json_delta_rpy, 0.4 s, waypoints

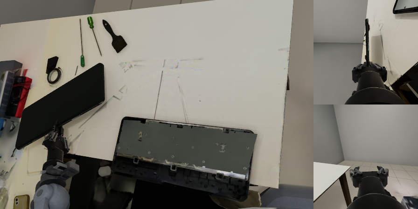R 542 -201 133, 96 16 -23, 16 -99 0, 90. L 306 782 106, 86 41 -31, -28 -14 -95, 13. Camera 129 -18 884, 25 45 -85, 10 -89 -45

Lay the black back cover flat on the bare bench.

{"left": {"position": {"x": 7.7, "y": 24.9, "z": -36.4}, "rotation": {"roll": -0.1, "pitch": 0.1, "yaw": 1.5}, "grip": 0.00}}
